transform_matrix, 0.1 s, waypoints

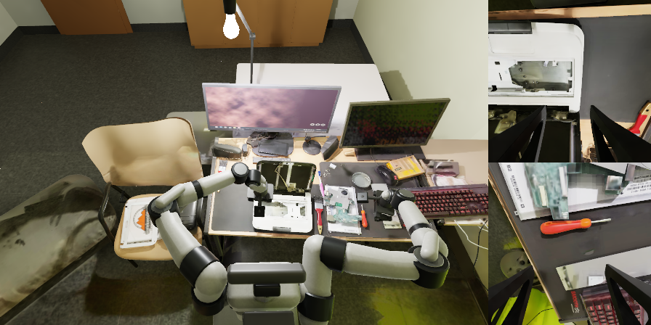R 329 -524 96, 0 -3 -100, 97 -26 0, 81. L 371 -18 146, 5 -2 -100, 9 100 -1, 49. Camera -130 43 1156, 57 0 -82, -2 -100 -1
right matrix: 0.256 0.967 -0.003 0.329 0.966 -0.256 -0.030 -0.524 -0.030 0.005 -1.000 0.096; gripper: 0.081
left matrix: -0.995 0.093 0.047 0.371 0.092 0.996 -0.015 -0.018 -0.048 -0.011 -0.999 0.146; gripper: 0.049

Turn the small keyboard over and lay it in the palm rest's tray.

right matrix: 0.705 0.709 0.003 0.315 0.709 -0.705 -0.011 -0.562 -0.006 0.010 -1.000 0.089; gripper: 0.083
left matrix: -0.995 0.092 0.048 0.371 0.092 0.996 -0.015 -0.018 -0.049 -0.010 -0.999 0.146; gripper: 0.048
